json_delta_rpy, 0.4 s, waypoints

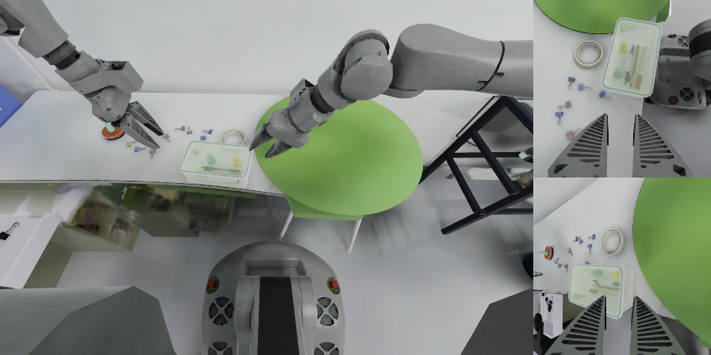R 436 43 140, 19 51 -84, -7 -85 -53, 44. L 474 346 147, 2 -30 -95, -100 -6 0, 44. Base. Head 0 57. Camera 44 25 608, 54 0 -84, 0 -100 0

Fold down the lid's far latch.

{"right": {"position": {"x": 3.0, "y": 1.3, "z": 4.6}, "rotation": {"roll": 0.2, "pitch": -0.4, "yaw": 0.0}}, "left": {"position": {"x": 0.6, "y": -0.5, "z": 0.5}, "rotation": {"roll": -0.1, "pitch": 0.0, "yaw": 0.0}}}
